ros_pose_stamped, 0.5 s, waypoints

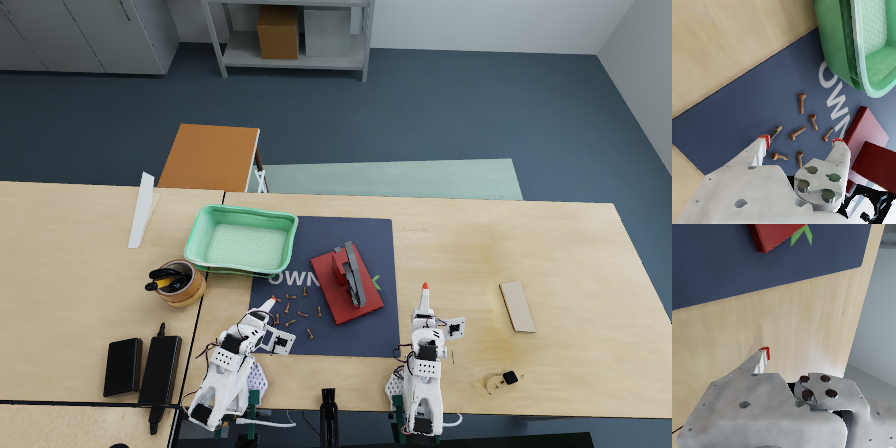R 154 -216 66, 71 -14 -69, 70 2 71, 115. L 130 147 57, 52 -19 -83, 74 -39 55, 54. Camera -103 -3 871, 52 -1 -85, 2 -100 2
right_pose: {position: {x: 0.1542, y: -0.2155, z: 0.0656}, orientation: {x: 0.664, y: 0.636, z: 0.225, w: 0.321}}
right_gripper: {position: 0.1152}
left_pose: {position: {x: 0.1299, y: 0.1475, z: 0.0568}, orientation: {x: 0.814, y: 0.503, z: 0.182, w: 0.227}}
left_gripper: {position: 0.0538}

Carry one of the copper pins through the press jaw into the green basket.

right_pose: {position: {x: 0.1532, y: -0.2146, z: 0.0636}, orientation: {x: 0.664, y: 0.636, z: 0.225, w: 0.321}}
left_pose: {position: {x: 0.1066, y: 0.0668, z: 0.0562}, orientation: {x: 0.943, y: 0.302, z: 0.057, w: 0.129}}
left_gripper: {position: 0.0200}
